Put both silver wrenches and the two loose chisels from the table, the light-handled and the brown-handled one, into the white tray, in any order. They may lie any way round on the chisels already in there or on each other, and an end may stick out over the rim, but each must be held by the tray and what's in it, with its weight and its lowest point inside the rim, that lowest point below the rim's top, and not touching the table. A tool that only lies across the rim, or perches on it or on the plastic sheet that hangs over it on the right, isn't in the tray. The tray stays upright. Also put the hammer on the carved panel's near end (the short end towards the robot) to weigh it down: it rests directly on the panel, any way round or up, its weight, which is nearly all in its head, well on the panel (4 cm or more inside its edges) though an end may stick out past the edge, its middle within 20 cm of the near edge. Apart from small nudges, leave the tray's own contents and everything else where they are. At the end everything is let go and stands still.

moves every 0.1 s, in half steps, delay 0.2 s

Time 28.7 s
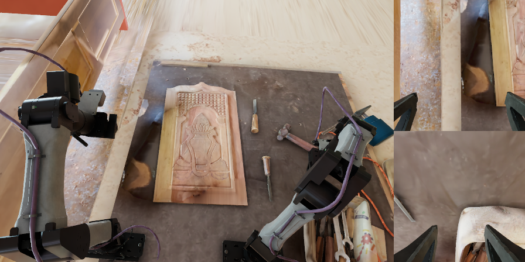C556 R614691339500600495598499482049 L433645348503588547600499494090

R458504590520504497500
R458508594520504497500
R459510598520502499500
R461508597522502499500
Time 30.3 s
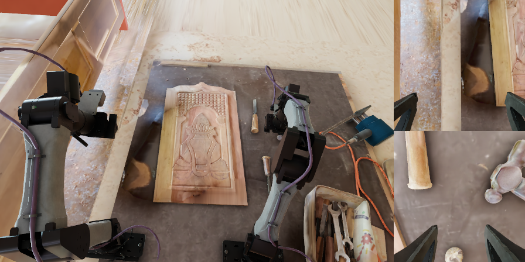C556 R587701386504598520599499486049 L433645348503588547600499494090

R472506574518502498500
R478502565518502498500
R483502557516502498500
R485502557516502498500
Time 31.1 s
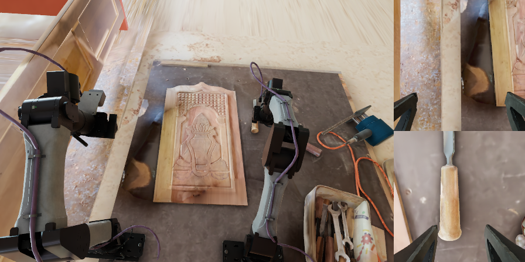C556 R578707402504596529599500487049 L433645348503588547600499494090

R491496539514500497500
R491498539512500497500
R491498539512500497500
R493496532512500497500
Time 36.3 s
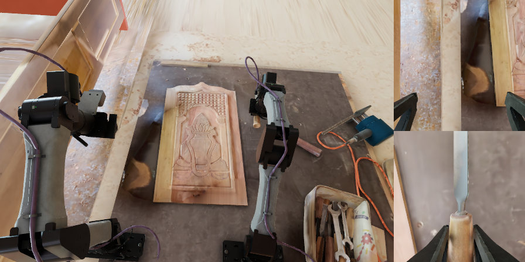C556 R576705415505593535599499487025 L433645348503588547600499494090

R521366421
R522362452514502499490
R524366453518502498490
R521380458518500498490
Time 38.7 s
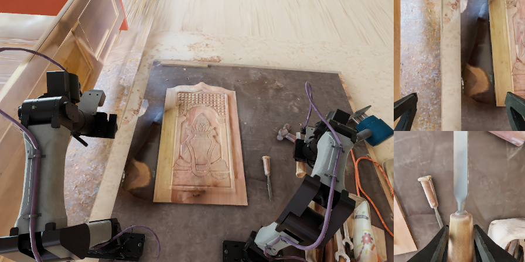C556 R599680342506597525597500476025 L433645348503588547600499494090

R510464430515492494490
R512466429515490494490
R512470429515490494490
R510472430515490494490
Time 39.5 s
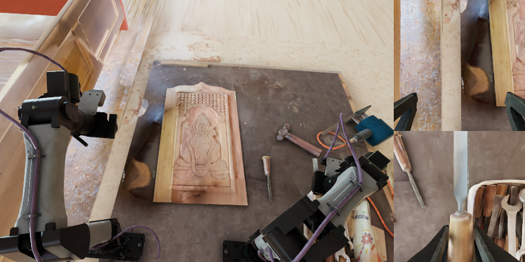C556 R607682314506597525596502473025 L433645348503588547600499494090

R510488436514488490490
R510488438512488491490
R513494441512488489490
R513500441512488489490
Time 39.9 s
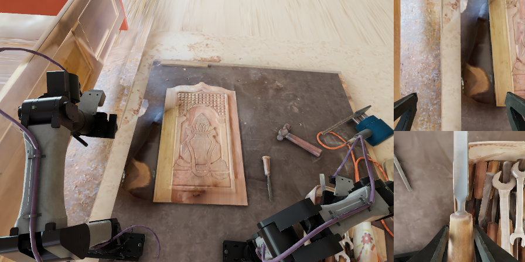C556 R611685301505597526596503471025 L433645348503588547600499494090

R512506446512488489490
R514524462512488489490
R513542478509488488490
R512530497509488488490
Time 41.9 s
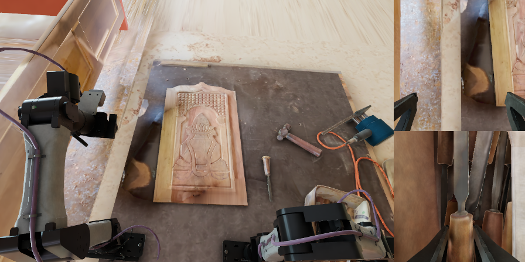C556 R614709284504596529597503475025 L433645348503588547600499494090

R509500502504498491490
R509500502502498491490
R509500502503498493490
R509500502502500491490
R509500502502498491490
R504500501501500496514
R500500500500500500509
R500450500500500500508
R502390501
R507338503500496492500
R503316503500492490500
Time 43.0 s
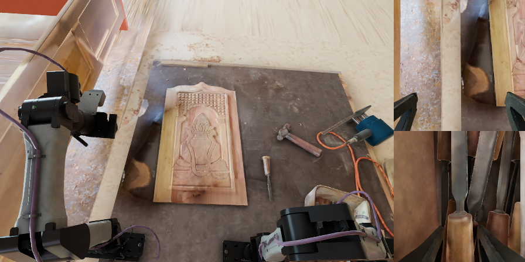C556 R614709283502596528597506475034 L433645348503588547600499494090

R470366530500490498512
R439422555499490504512
R423462576499490506507
R430476576499496502500
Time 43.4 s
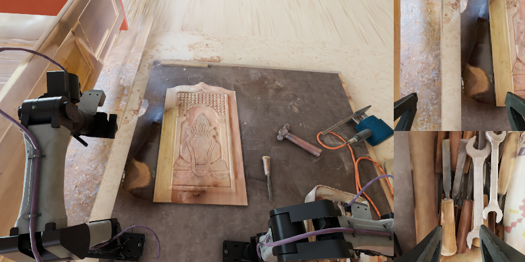C556 R618688285507596527598499478042 L433645348503588547600499494090

R441484573500500498500
R449490572501502496500
R458494574503504493500
R464494576504504491500
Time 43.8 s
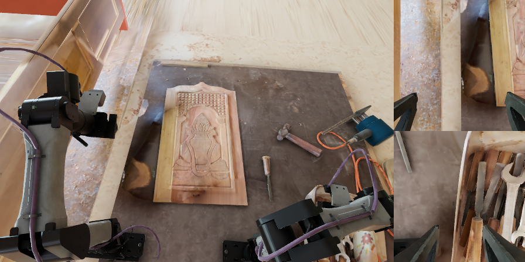C556 R607687298499597525599504486045 L433645348503588547600499494090

R468494575504504489500
R471496577505504488500
R471500577505504488500
R473504578506504490500
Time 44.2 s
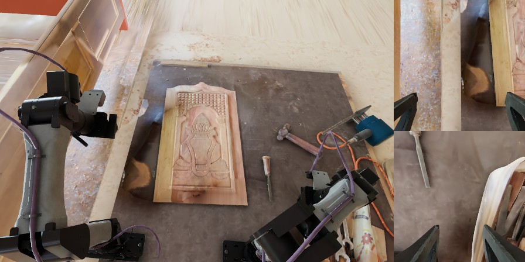C556 R598691311497598521599505491045 L433645348503588547600499494090

R473510578506504492500
R474512580506504492500
R473512578508504492500
R474514580510504491500
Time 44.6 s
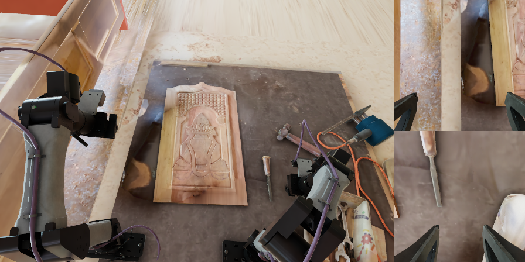C556 R591696322498598519600504494045 L433645348503588547600499494090

R476514580510504491500
R478514579510502491500
R488502562511502493500
R493494557513504493500
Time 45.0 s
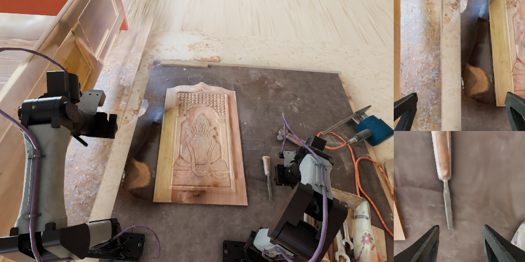C556 R586702331498599517600503496045 L433645348503588547600499494090

R496488554515504492500
R495486557515500492500
R496484554515500492500
R500478551517500492500
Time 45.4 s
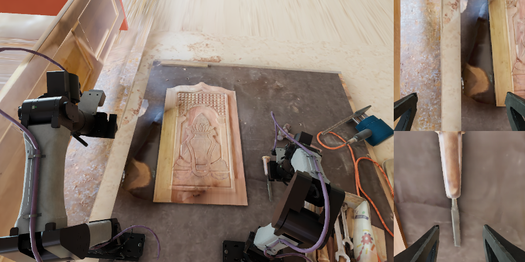C556 R583707337498599515600502496045 L433645348503588547600499494090

R501474549517500494500
R501474547517500494500
R502474545515500494500
R500474545515498494500
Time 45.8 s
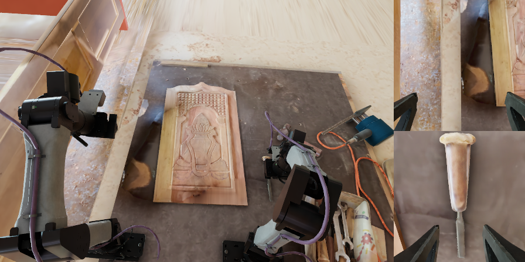C556 R581710340499599515600501497045 L433645348503588547600499494090

R500472545515498494500
R501470541515498494500
R504466534515500494500
R505464532516500496500
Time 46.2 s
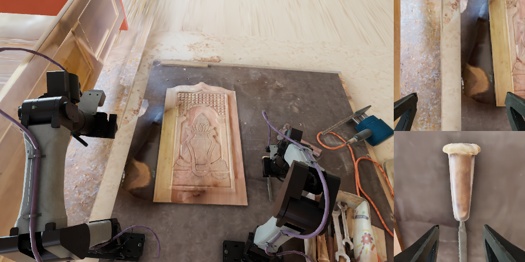C556 R580711342499599515600501498045 L433645348503588547600499494090

R505464530516500496500
R505464530516500496500
R505464530516500496500
R504466528514500497500
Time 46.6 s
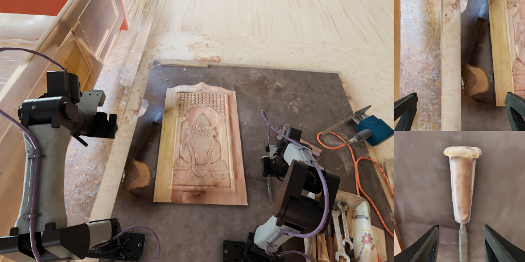C556 R580711343500599515600501497045 L433645348503588547600499494090

R503472520512498497500
R498480511508498498500
R497492503
hold
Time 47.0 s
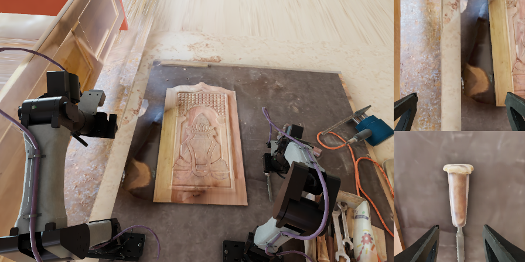C556 R581708346502598520600499497045 L433645348503588547600499494090

hold
hold
hold
hold
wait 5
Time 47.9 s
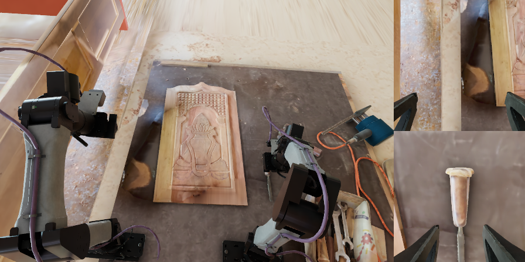C556 R581707346501598521600499498045 L433645348503588547600499494090

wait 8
R501520504
R502536508
R500546510
R501544512
R501534514
R503526514
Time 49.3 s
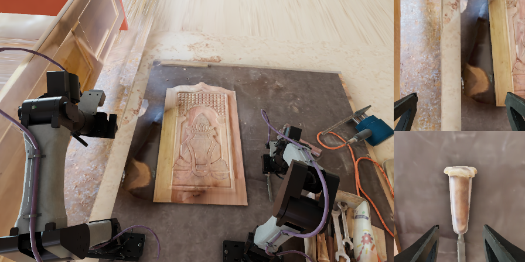C556 R581711346501598520600499498045 L433645348503588547600499494090

R503524512
R502526508
R500526508
R499526506
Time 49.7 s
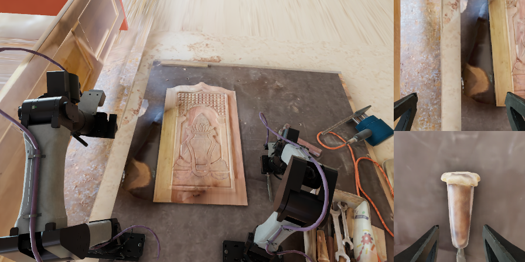C556 R581715348501598521600499498045 L433645348503588547600499494090

R499520506
R501514504
R500510502
R500508500
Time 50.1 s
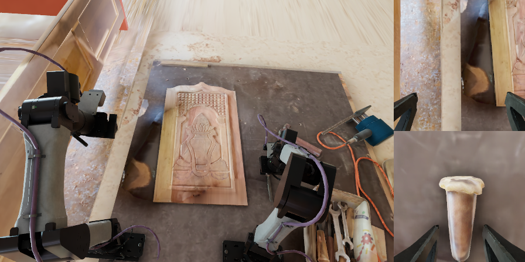C556 R581718349501598522600499499045 L433645348503588547600499494090

R500508498
R500510498
R500508498
R500506498
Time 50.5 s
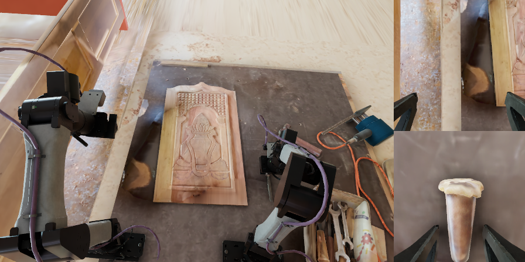C556 R581718349501598522600499499045 L433645348503588547600499494090

hold
hold
hold
hold
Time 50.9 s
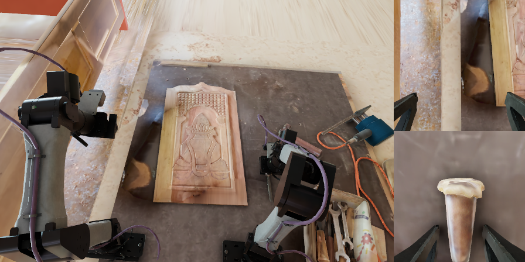C556 R581718349501598522600499498045 L433645348503588547600499494090

hold
R500504498498498500460
R500502498498498500460
R501504496498498500474
R501504494496500501478
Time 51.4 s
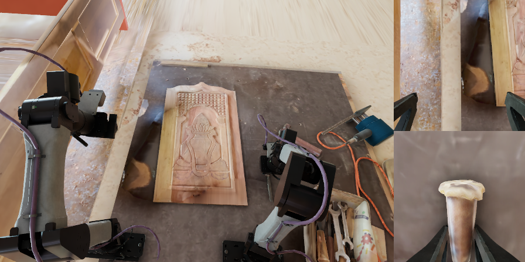C556 R581718350501598522600499498024 L433645348503588547600499494090

R501504494496500501478
R501504494496500501478
R501454494
R501406494
R513368487498502499490
R528340481501506498490
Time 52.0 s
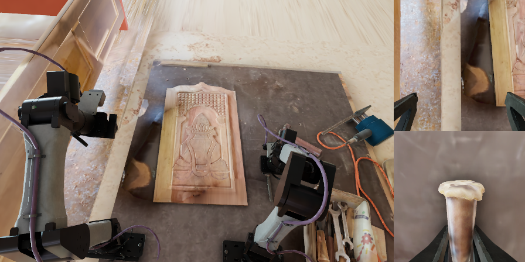C556 R580718349500598520600500498023 L433645348503588547600499494090

R547348454500508498490
R561370426494510499490
R561404412490508500490
R554424413492504502490
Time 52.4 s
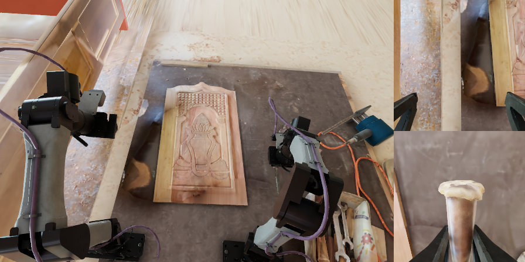C556 R587696346502598520600500493023 L433645348503588547600499494090

R548432423496502501490
R549440429498500499490
R552442432501500498490
R553446436503498497490
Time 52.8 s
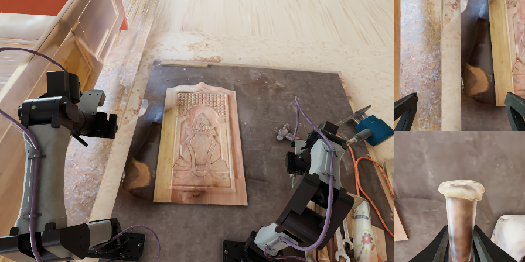C556 R595691335501599514599501487023 L433645348503588547600499494090

R554454434503500497490
R554460434
R553464438503498497490
R556472440503498495490
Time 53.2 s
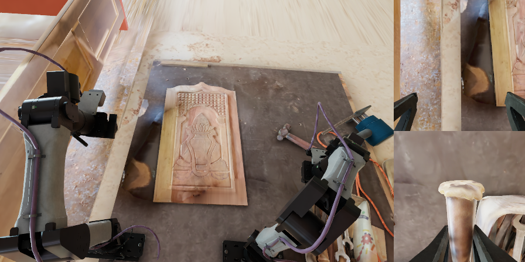C556 R605688324501599511598501482023 L433645348503588547600499494090

R556480442503498495490
R554492440
R556506442501498498490
R557516445501498498490
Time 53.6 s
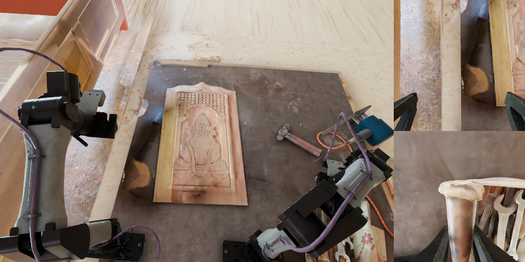C556 R614688314502599510598501479023 L433645348503588547600499494090

R554520450501500496490
R546536458
R533546467501500494490
R523550474
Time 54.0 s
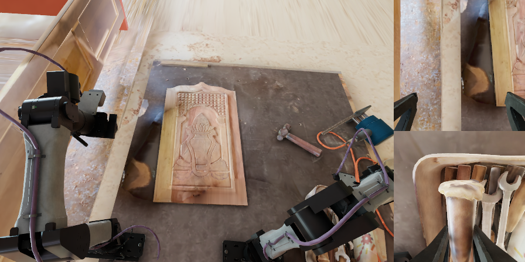C556 R623693305501600509597501476023 L433645348503588547600499494090

R519530483
R522520489501498494490
R520514489501498494490
R515520486
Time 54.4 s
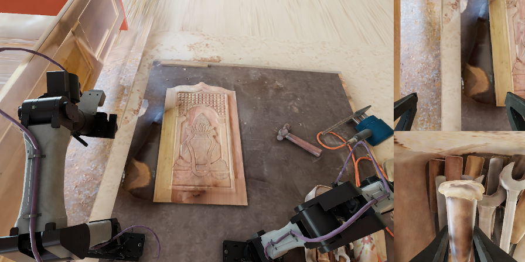C556 R625702302500600509597502475023 L433645348503588547600499494090

R511518485
R509512486
R511508487
R511510487
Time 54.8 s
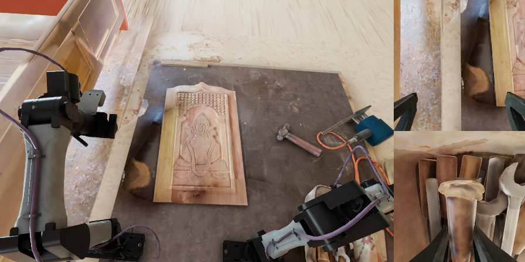C556 R626707301500600508597502475023 L433645348503588547600499494090

R511512487
R513516487
R513516487
R513516487
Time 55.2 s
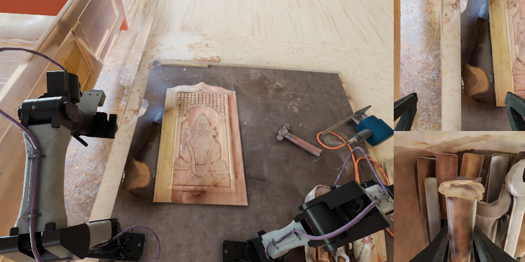C556 R625707301500600508597502475023 L433645348503588547600499494090

R511516487
R511516487
R511516487
R511516487
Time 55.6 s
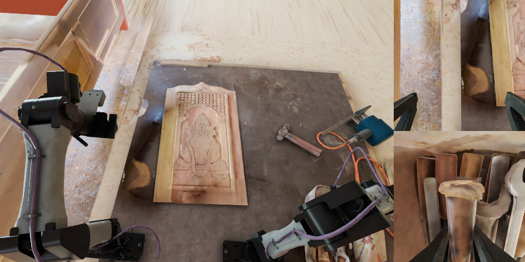C556 R626708301500600508597502475023 L433645348503588547600499494090

R511514487
R511516487
R511516487
R511514487
R511514487
R511514487
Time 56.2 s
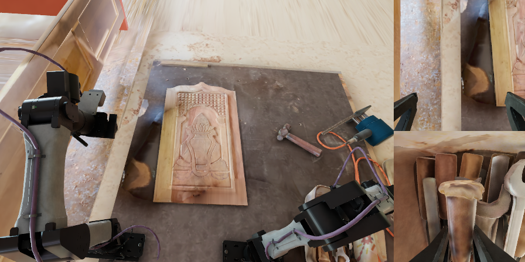C556 R626708301500600508597502475023 L433645348503588547600499494090

R504508493500500498514
R498500499500500500509
R500452498500500500508
R499400494
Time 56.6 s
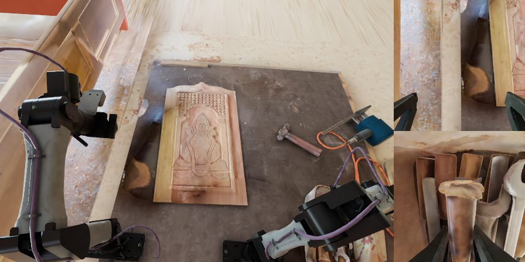C556 R626708301501600509597502475028 L433645348503588547600499494090

R496378528501486498500
R491376560505470495500
R473406578505462497522
R467436580504460501522
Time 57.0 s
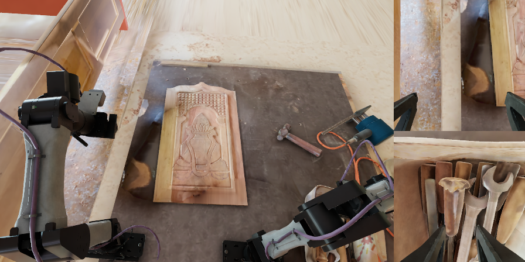C556 R628698304502600509598500478032 L433645348503588547600499494090

R470454567504466501512
R478468571506466501500
R481476576506466501500
R485478577508466500500
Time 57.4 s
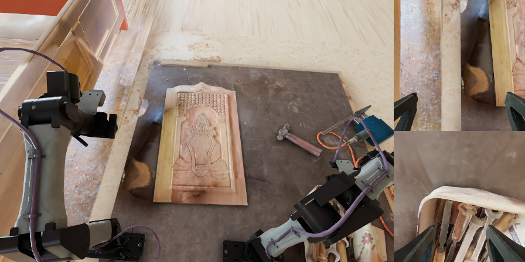C556 R625690318502599511600498498053 L433645348503588547600499494090

R486480581510466498500
R486482581510466498500
R488484579510466498500
R491488584512464497500
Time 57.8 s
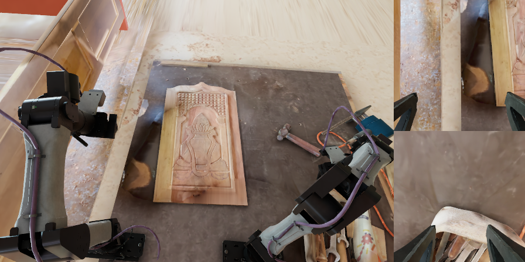C556 R623690331500599513599498515053 L433645348503588547600499494090

R492490586512464497500
R493490584511466495500
R492492586513464495500
R492496586513462495500
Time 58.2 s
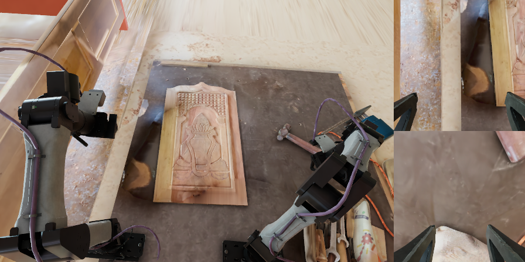C556 R621692344498599515595497532053 L433645348503588547600499494090

R493496582514464497500
R493500584512464497500
R493502586512462497500
R493502582512464497500
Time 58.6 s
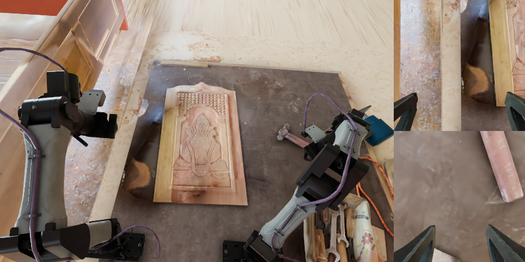C556 R619696357497599517588495548053 L433645348503588547600499494090

R488506581512462497500
R489508576512464497500
R491508574512464497500
R493498551510474498500
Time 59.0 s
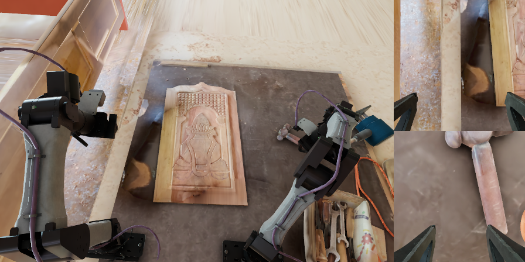C556 R618701370495598519578492562053 L433645348503588547600499494090

R494496543510476500500
R496492536510480500500
R497494538510480500500
R494496534506482501500
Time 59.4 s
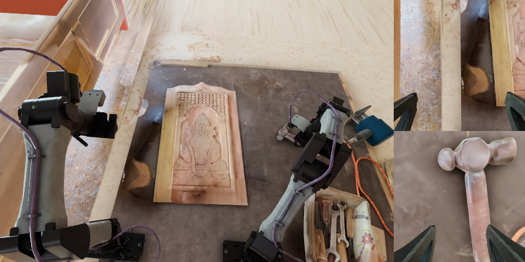C556 R617705378494598521570489571053 L433645348503588547600499494090

R492494529506484501500
R493490524506486501500
R494486520506486501500
R497486521506488501500
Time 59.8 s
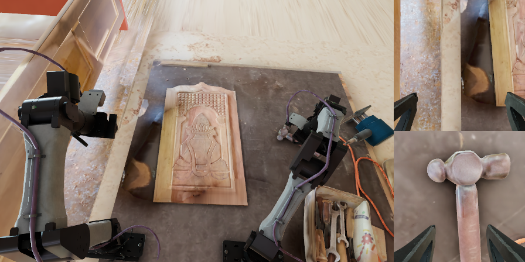C556 R616708383493597522564487576053 L433645348503588547600499494090

R495488522506488501500
R493488516505488503500
R492484510505490503500
R495482505503494503500
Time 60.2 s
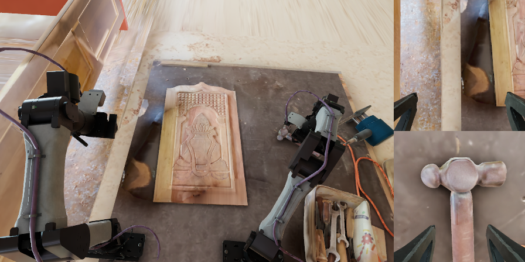C556 R616709386494597524561485578053 L433645348503588547600499494090

R495480503503496503500
R495480503503496503500
R497480503503496503500
R496484501
